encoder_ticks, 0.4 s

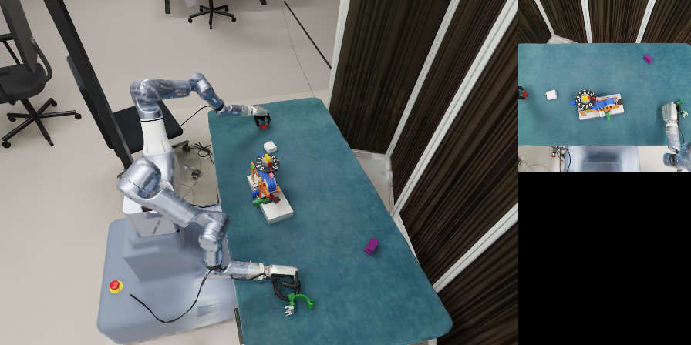R joints 47 -105 -31 -60 -19 82 -66, 407 -446 10, 10 -58 -81, 96 27 -7, 32, tips -22 96 109, -39 123 133, -34 77 77, -48 82 64, -65 80 58. L joints -55 -95 41 -41 10 37 -29, 499 487 8, 20 -37 -91, 88 48 0, 16, tips -6 102 110, 12 114 144, 13 82 71, 32 78 72, 49 80 66. Camera 225 -829 1142, 12 65 -75, 98 -19 -1
2586,848,1697,1363,1827,2986,1296,32,-22,96,109,-39,123,133,-34,77,77,-48,82,64,-65,80,58,1421,968,2517,1584,2167,2468,1714,16,-6,102,110,12,114,144,13,82,71,32,78,72,49,80,66

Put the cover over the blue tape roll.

2585,848,1699,1365,1827,2989,1294,0,-20,98,105,-39,119,132,-34,78,77,-48,82,64,-65,80,58,1421,968,2517,1584,2167,2468,1714,0,-6,102,111,12,114,144,13,82,71,32,78,72,49,80,66
